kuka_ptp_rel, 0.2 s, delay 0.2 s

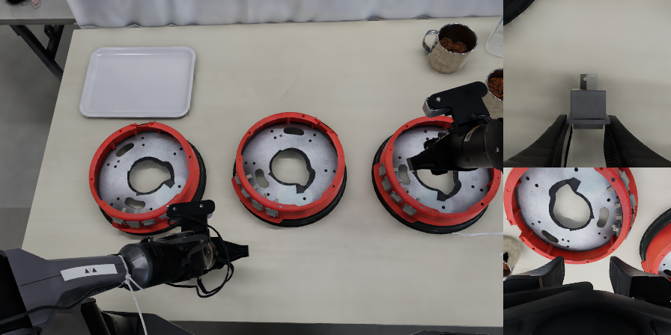R joints 7 79 -55 -1 49 -9, 313 -256 190, 35 2 -94, -28 95 -9, 50. L joints -55 88 -28 22 30 -81, 158 148 43, 22 3 -98, 12 -99 -1, 24. Camera 0 1 853, 38 8 -92, 6 -100 -7

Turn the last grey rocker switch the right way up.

R: PTP_REL {A1 1.85, A2 2.61, A3 -2.96, A4 -0.49, A5 -0.57, A6 1.06}
R: GRIP(50.4)
L: PTP_REL {A1 1.20, A2 -0.71, A3 -1.52, A4 -0.69, A5 2.98, A6 -0.98}
L: GRIP(17.0)
